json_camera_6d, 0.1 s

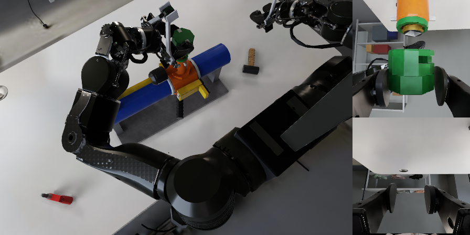R 284 -358 849, -49 -40 77, -80 56 -23, 51. L 17 -200 641, 75 -23 62, -51 -80 32, 56. Camera 852, 0 -37 -93
{"right": {"position": [0.284, -0.358, 0.849], "rotation": [0.342, 0.730, 0.592, -0.799, 0.557, -0.226], "gripper": 0.051}, "left": {"position": [0.017, -0.200, 0.641], "rotation": [-0.424, 0.560, 0.712, -0.510, -0.797, 0.323], "gripper": 0.056}}

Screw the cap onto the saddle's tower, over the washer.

{"right": {"position": [0.283, -0.358, 0.849], "rotation": [0.342, 0.730, 0.592, -0.799, 0.557, -0.226], "gripper": 0.051}, "left": {"position": [0.016, -0.197, 0.645], "rotation": [-0.396, 0.562, 0.727, -0.524, -0.788, 0.323], "gripper": 0.042}}
